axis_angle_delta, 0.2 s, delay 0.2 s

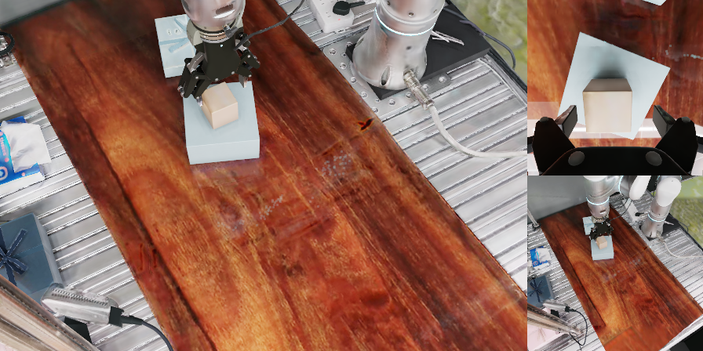R 402 -19 137, -1 0 -100, -100 0 1, 85. Camera 630 549 998, -23 -39 -89, -89 46 2

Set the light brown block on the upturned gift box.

position: 0.3 0.2 7.1; rotation: -0.17 -0.81 0.56 0.5; gripper: 8.5
